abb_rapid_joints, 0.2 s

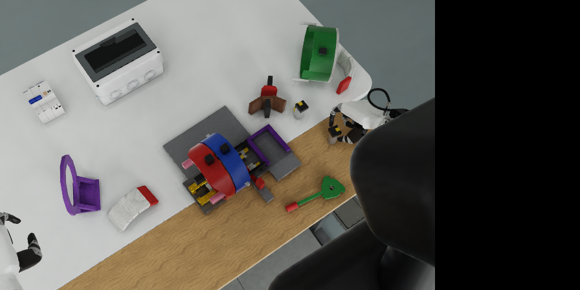R joints 35 -52 -6 93 -64 -42 -21, 353 -299 43, 15 77 -62, 99 -8 14, 32, tips -112 113 152, -125 168 165, -106 114 121, -122 112 104, -143 110 95. L joints -19 80 -31 -99 67 33 -4, 416 408 291, 46 -64 -61, 88 24 42, 27, tips 48 113 187, 51 175 197, 52 125 145, 71 130 131, 93 133 126. Camera 27 244 1173, 36 -22 -91, -52 -85 0
T_ROB_R: MoveAbsJ [34.6,-52.0,-5.6,93.4,-64.2,-42.4,-21.4], vmax, fine, tool0;
T_ROB_R: g_MoveTo 32.2;
T_ROB_R: Set_thumb [-111.8,112.6,151.6];
T_ROB_R: Set_index [-124.8,168.5,165.2];
T_ROB_R: Set_middle [-106.3,114.0,121.1];
T_ROB_R: Set_ring [-122.0,112.1,104.1];
T_ROB_R: Set_little [-143.3,110.0,95.2];
T_ROB_L: MoveAbsJ [-19.4,79.9,-30.7,-98.6,66.8,33.1,-3.5], vmax, fine, tool0;
T_ROB_L: g_MoveTo 27.0;
T_ROB_L: Set_thumb [48.1,112.7,186.6];
T_ROB_L: Set_index [51.3,175.4,197.3];
T_ROB_L: Set_middle [52.4,124.8,144.7];
T_ROB_L: Set_ring [70.6,129.6,131.2];
T_ROB_L: Set_little [92.7,133.1,125.7];

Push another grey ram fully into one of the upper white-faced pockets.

T_ROB_R: MoveAbsJ [34.3,-51.4,-5.6,92.9,-64.3,-42.6,-21.3], vmax, fine, tool0;
T_ROB_R: g_MoveTo 38.2;
T_ROB_R: Set_thumb [-111.6,113.0,151.5];
T_ROB_R: Set_index [-124.7,168.0,165.2];
T_ROB_L: g_MoveTo 29.9;
T_ROB_L: Set_thumb [48.2,113.4,186.5];
T_ROB_L: Set_index [51.3,174.7,197.2];
